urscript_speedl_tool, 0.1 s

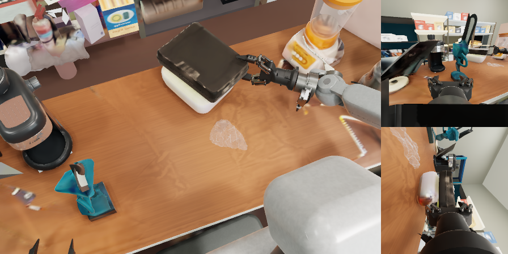R 148 1035 695, -95 0 30, 0 -100 1, 89. L -357 1049 152, 0 29 96, 100 1 0, 89. Camera 1172, 0 91 42, 100 0 0

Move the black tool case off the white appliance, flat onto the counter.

speedl(in_tool([-0.002, -0.007, 0.001, 0.05, -0.01, 0.02]), a=5) # right
rq_move(115) # right
speedl(in_tool([0.000, 0.000, 0.000, 0.00, 0.00, 0.00]), a=5) # left
rq_move(0) # left
